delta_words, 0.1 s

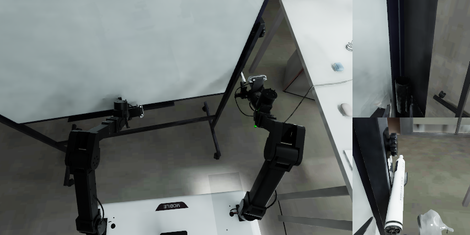R 338 759 562, -17 22 96, 98 0 17, 37. L -301 916 501, -14 71 69, 12 70 -70, 20. Camera 865, -1 90 44, 100 2 0

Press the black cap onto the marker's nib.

R left 2 up 1 away 8 tipaway 0 close 1 L left 1 down 3 away 2 tipaway 0 close 1
